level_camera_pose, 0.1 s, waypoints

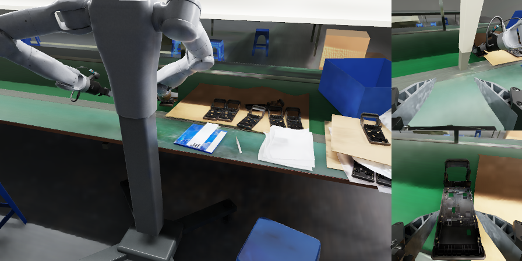R -166 685 1522, 7 70 71, 100 0 -9, 75. L -453 577 1358, 43 59 69, 85 0 -53, 83. Camera 723, 0 50 86, 100 0 0
R459671630507570571600500491075 L387644590543559569585500447083

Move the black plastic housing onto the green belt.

R454675633505569572600501492069
